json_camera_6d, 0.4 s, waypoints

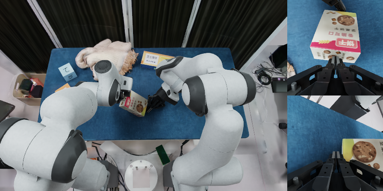R 31 77 1206, -63 68 38, -74 -38 -55, 2. L -117 6 1123, 12 36 92, -14 93 -35, 1. Camera 1177, 1 -38 -92
{"right": {"position": [0.031, 0.077, 1.206], "rotation": [0.230, 0.628, -0.744, -0.742, -0.381, -0.551], "gripper": 0.002}, "left": {"position": [-0.117, 0.006, 1.123], "rotation": [0.983, 0.086, -0.163, -0.139, 0.927, -0.347], "gripper": 0.001}}

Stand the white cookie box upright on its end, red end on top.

{"right": {"position": [0.041, 0.082, 1.210], "rotation": [0.269, 0.627, -0.731, -0.739, -0.352, -0.574], "gripper": 0.000}, "left": {"position": [-0.063, 0.019, 1.102], "rotation": [0.989, 0.109, -0.096, -0.138, 0.913, -0.383], "gripper": 0.000}}
